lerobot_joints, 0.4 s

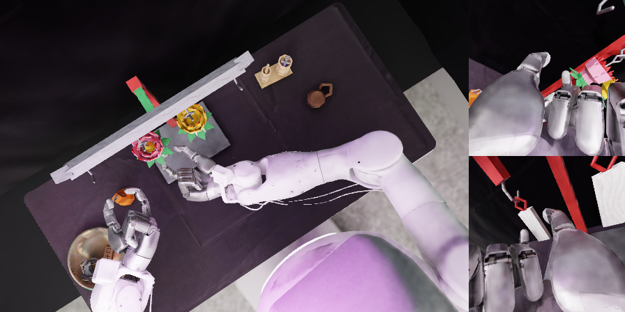R joints 65 -16 -3 77 103 10 4, 531 118 169, 92 23 32, 15 -96 25, 40, tips -54 -69 197, -50 -118 197, -27 -77 97, -7 -80 91, 11 -88 81. L joints 20 -71 63 108 118 -22 -21, 501 252 292, 97 -10 21, -10 -99 0, 34, tips -50 74 194, -49 116 194, -27 77 97, -6 80 92, 12 87 83. Camera 379 24 1045, 6 -5 -100, -58 -81 0
{"right_j1.pos": 65.3, "right_j2.pos": -16.2, "right_j3.pos": -2.9, "right_j4.pos": 76.9, "right_j5.pos": 103.1, "right_j6.pos": 10.4, "right_j7.pos": 3.8, "right_grip.pos": 42, "right_thumb_x.pos": -54.4, "right_thumb_y.pos": -68.9, "right_thumb_z.pos": 197.4, "right_index_x.pos": -49.9, "right_index_y.pos": -117.9, "right_index_z.pos": 197.5, "right_middle_x.pos": -27.0, "right_middle_y.pos": -77.3, "right_middle_z.pos": 96.6, "right_ring_x.pos": -6.7, "right_ring_y.pos": -79.9, "right_ring_z.pos": 90.8, "right_little_x.pos": 11.1, "right_little_y.pos": -87.8, "right_little_z.pos": 80.9, "left_j1.pos": 20.1, "left_j2.pos": -70.9, "left_j3.pos": 62.6, "left_j4.pos": 107.7, "left_j5.pos": 118.1, "left_j6.pos": -22.5, "left_j7.pos": -20.6, "left_grip.pos": 35, "left_thumb_x.pos": -49.9, "left_thumb_y.pos": 73.6, "left_thumb_z.pos": 194.1, "left_index_x.pos": -48.6, "left_index_y.pos": 115.7, "left_index_z.pos": 194.3, "left_middle_x.pos": -27.2, "left_middle_y.pos": 77.1, "left_middle_z.pos": 97.1, "left_ring_x.pos": -6.4, "left_ring_y.pos": 80.3, "left_ring_z.pos": 92.3, "left_little_x.pos": 12.0, "left_little_y.pos": 87.4, "left_little_z.pos": 83.2}

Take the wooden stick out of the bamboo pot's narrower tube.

{"right_j1.pos": 66.0, "right_j2.pos": -18.7, "right_j3.pos": -2.6, "right_j4.pos": 84.2, "right_j5.pos": 102.6, "right_j6.pos": 10.9, "right_j7.pos": 8.6, "right_grip.pos": 29, "right_thumb_x.pos": -51.0, "right_thumb_y.pos": -74.9, "right_thumb_z.pos": 195.7, "right_index_x.pos": -47.9, "right_index_y.pos": -112.9, "right_index_z.pos": 196.2, "right_middle_x.pos": -27.1, "right_middle_y.pos": -77.3, "right_middle_z.pos": 96.5, "right_ring_x.pos": -6.6, "right_ring_y.pos": -79.8, "right_ring_z.pos": 90.9, "right_little_x.pos": 11.0, "right_little_y.pos": -87.8, "right_little_z.pos": 80.8, "left_j1.pos": 20.1, "left_j2.pos": -70.9, "left_j3.pos": 62.6, "left_j4.pos": 107.7, "left_j5.pos": 118.1, "left_j6.pos": -22.5, "left_j7.pos": -20.6, "left_grip.pos": 37, "left_thumb_x.pos": -49.8, "left_thumb_y.pos": 73.9, "left_thumb_z.pos": 194.1, "left_index_x.pos": -48.3, "left_index_y.pos": 114.8, "left_index_z.pos": 194.1, "left_middle_x.pos": -27.2, "left_middle_y.pos": 77.1, "left_middle_z.pos": 97.1, "left_ring_x.pos": -6.5, "left_ring_y.pos": 80.3, "left_ring_z.pos": 92.2, "left_little_x.pos": 12.0, "left_little_y.pos": 87.4, "left_little_z.pos": 83.2}
